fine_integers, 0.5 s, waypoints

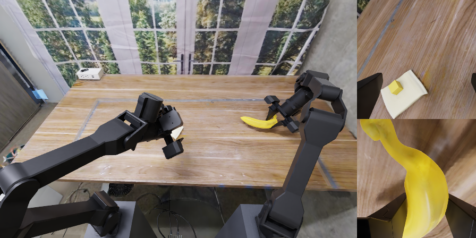R 401 -372 46, 1 39 -92, -91 -38 -17, 29. L 268 45 165, 61 -50 -61, -79 -43 -44, 86. Camera -123 15 626, 68 3 -73, 3 -100 -2
40060,-37187,4557,-23385,15016,2946,2939,26787,4463,16463,22325,-16592,13657,8578

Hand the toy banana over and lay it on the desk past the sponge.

39948,-37145,2765,-23322,15138,3088,0,26851,4464,16504,22301,-16679,13570,8568
